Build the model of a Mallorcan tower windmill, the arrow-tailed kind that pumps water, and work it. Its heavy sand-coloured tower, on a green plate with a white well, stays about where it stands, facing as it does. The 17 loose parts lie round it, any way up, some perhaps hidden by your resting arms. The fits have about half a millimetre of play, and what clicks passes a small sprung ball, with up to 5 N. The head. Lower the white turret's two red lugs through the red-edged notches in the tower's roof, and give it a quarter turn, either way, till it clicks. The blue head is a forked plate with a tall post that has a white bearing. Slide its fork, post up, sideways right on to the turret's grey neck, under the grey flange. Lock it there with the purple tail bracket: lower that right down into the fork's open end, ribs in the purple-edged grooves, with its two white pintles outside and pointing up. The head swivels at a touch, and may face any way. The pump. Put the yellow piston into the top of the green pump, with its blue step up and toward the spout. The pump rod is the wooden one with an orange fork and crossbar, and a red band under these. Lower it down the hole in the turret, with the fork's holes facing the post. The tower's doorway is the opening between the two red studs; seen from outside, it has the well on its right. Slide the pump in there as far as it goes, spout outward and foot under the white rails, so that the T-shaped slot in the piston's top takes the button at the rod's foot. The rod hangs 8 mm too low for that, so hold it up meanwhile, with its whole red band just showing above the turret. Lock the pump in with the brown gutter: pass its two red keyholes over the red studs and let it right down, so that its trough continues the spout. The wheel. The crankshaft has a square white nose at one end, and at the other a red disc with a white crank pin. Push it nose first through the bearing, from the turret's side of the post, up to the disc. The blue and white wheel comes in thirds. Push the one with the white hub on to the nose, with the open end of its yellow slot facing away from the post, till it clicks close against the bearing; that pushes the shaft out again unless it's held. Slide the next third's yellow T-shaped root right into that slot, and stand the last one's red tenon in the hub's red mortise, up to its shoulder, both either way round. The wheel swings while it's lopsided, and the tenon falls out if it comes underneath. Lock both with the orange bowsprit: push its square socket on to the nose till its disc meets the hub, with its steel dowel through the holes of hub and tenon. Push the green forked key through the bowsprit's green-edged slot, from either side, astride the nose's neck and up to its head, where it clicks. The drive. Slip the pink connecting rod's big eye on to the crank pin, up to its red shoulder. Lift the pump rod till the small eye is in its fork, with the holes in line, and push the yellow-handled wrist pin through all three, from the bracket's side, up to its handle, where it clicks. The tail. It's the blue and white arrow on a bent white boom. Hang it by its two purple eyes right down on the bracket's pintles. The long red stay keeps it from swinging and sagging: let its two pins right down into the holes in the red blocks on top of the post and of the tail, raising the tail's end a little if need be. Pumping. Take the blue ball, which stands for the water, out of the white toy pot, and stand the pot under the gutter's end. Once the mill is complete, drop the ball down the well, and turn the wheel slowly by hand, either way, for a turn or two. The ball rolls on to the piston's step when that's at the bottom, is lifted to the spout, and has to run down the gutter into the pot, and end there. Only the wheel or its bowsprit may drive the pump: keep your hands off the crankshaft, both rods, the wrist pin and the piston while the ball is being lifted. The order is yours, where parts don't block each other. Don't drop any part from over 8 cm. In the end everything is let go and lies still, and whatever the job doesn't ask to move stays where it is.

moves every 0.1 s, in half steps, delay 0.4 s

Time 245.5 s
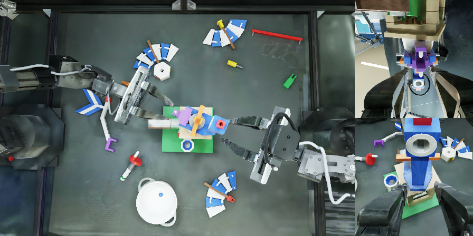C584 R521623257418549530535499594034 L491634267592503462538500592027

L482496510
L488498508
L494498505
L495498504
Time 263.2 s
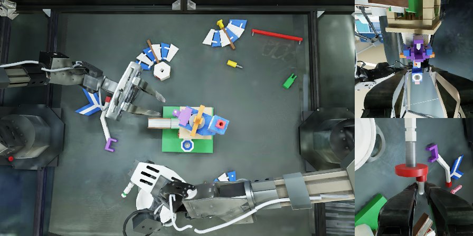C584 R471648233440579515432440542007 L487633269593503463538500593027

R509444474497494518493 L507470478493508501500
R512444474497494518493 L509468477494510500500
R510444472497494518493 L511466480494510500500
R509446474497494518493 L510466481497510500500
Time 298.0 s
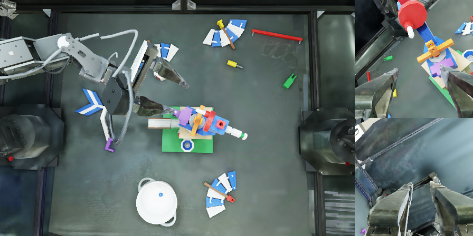C584 R515577191403485481505411546021 L498616274585543469450546427055

L477546565511510525500
L477544565511510525493
L476546566511510525493
L474546565511508525500
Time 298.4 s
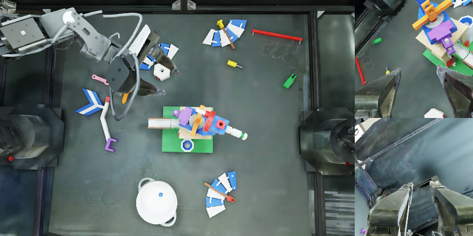C584 R515577191403485481505411546021 L492626286573559467437541434044

L476546566511508525492
L475544569511510525492
L475544569511510525495
L474546568511510525500
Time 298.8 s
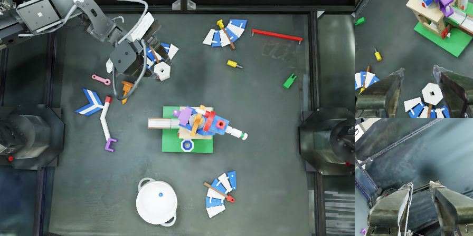C584 R515577191403485481505411546021 L487634297561572467428533440037

L474544568513510524500
L476544566511510525500
L474544568511510525500
L474544568511510525500
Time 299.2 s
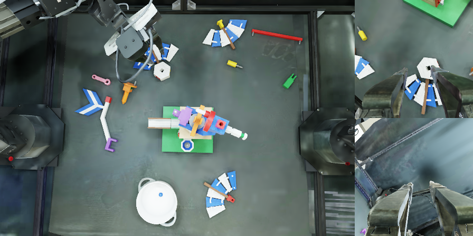C584 R515577191403485481505411546021 L482643308546583468420524446030

L476540564513508524500
L485524547509506516500
L489518539508506512500
L489518536506506510500
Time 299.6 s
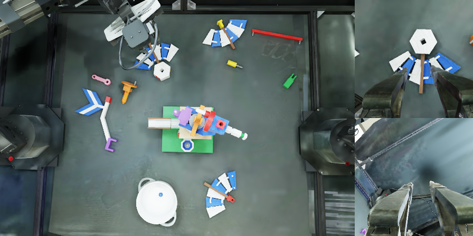C584 R515577191403485481505411546021 L476652318531591470413514452030

L489518536506504510500
L494514532508504509500
L494508527507504508500
L497506521507504505500
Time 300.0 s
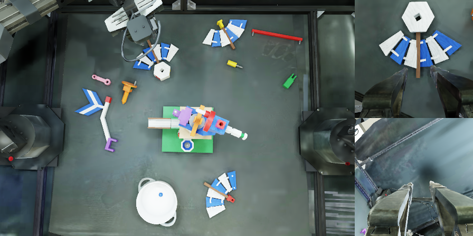C584 R515577191403485481505411546021 L473657325520594473411506455030

L497504521505502503500
L498504523505502503500
L497504521504502505500
L499504520504502505500
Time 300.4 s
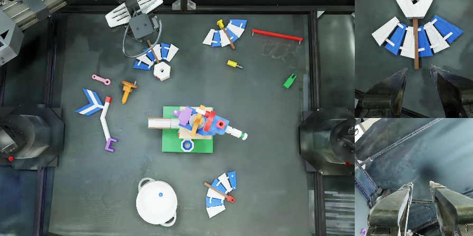C584 R515577191403485481505411546021 L471660329515596474410502457030

L500502516
L502498511
L502494509
L504494507
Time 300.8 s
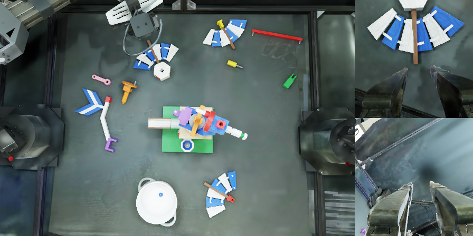C584 R515577191403485481505411546021 L470662331511596475409500458030

L504494507
L504494507
L502496506
L501496504
L503498503
L501498502
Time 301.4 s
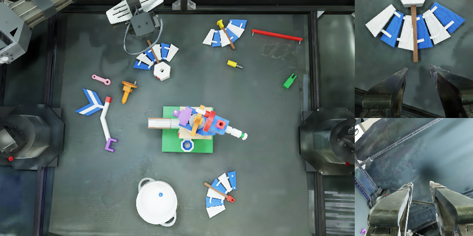C584 R515577191403485481505411546021 L470662332510596476409499458030

hold
hold
hold
L502520496
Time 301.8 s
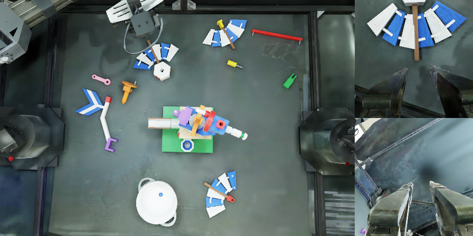C584 R515577191403485481505411546021 L470661332511597477409500458030

L505534493
L504546489
L502536485
L503532482
L504528480
L504530480
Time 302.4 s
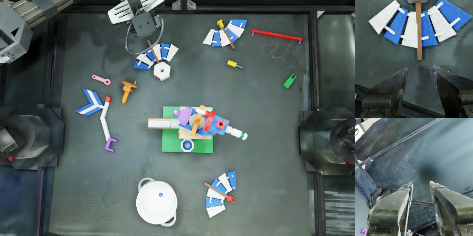C584 R515577191403485481505411546021 L471665333512597478410501457030

L503528479
L503526479
L503524479
L504522480
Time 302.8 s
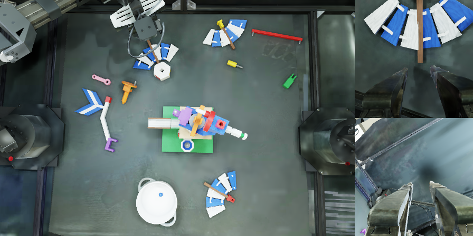C584 R515577191403485481505411546021 L471668333512597478410501457030

L504522480
L503518482
L501514483
L501512483
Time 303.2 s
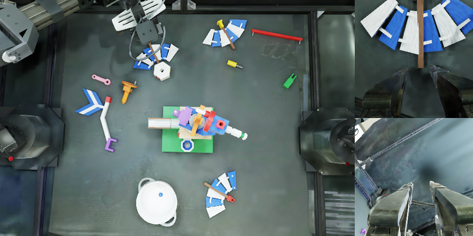C584 R515577191403485481505411546021 L471671333512597478410501457030

L498510483
L500508484498502501477
L501508483498504501477
L502506487497502500489
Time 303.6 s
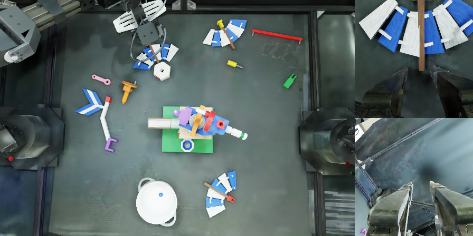C584 R515577191403485481505411546021 L472672332512597478410501457030

L502502493
hold
hold
L500500500500500500493
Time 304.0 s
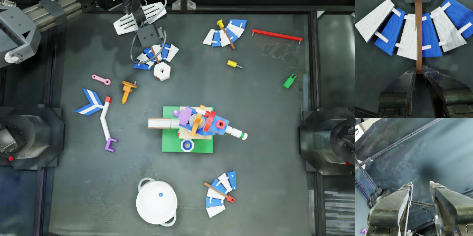C584 R515577191403485481505411546021 L472673331511597478410501457008

L500500500500500500493
L499500498500500500493
hold
hold
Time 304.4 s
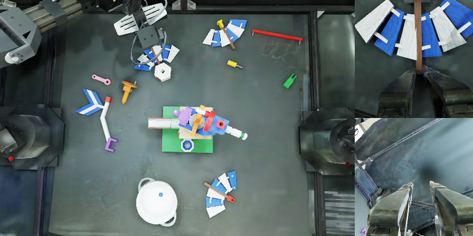C584 R515577191403485481505411546021 L472673330511597477409501458008

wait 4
R501504504513504497500 L500486500
R504510510526506490500 L498476501
R505508509523506490500 L501472502
R504502507518504493500 L503462503
R503502503516504494500 L505456506
R502500506516504494500 L508448509
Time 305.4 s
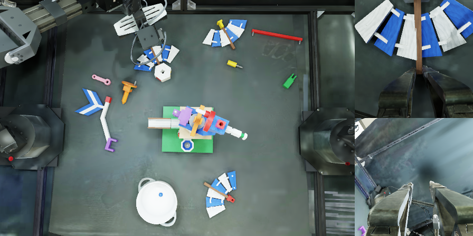C584 R515579192402489482504407537021 L471673330511597476409500458008

R502500506516504494500 L509446511
R503496503510502496500 L508454512
R501496502507502496500 L501462502502498496493
R503496500509502498500 L498468491500496494493
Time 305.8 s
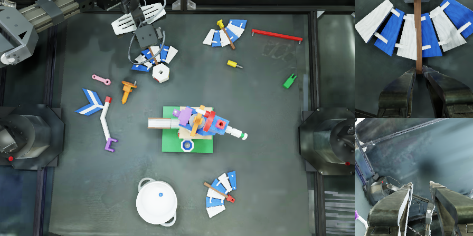C584 R516581194401496485500403525021 L471669329510596475409499458008

R503496503509502498500 L493470480498494494493
R503498503509502498500 L490474477495494494493
R503496503509502498500 L489476475495494494493
R500498503509502498500 L489476475495494494493
